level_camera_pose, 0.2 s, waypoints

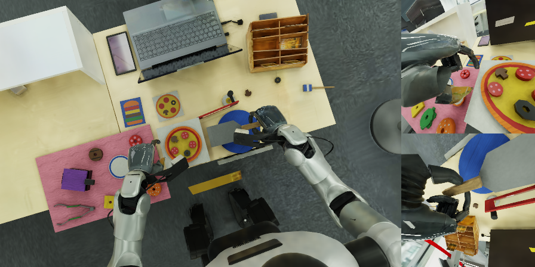R 181 1162 97, -33 94 -11, -33 0 95, 18, tips 28 112 124, 18 137 133, 2 107 74, -20 110 78, -39 109 74. L -140 1148 4, 25 97 5, 32 -3 -95, 50, tips 55 -104 119, 62 -160 129, 28 -105 68, 7 -114 72, -12 -119 68. Camera 1263, 0 100 6, 100 0 0
R545790274467594489467500595018t500500500i500500500m500500500r500500500l500500500 L465787251525597505532497405050t500500500i500500500m500500500r500500500l500500500

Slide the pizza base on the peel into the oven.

R545790274468594490467499594000t500499500 L465787251525597505532497405047
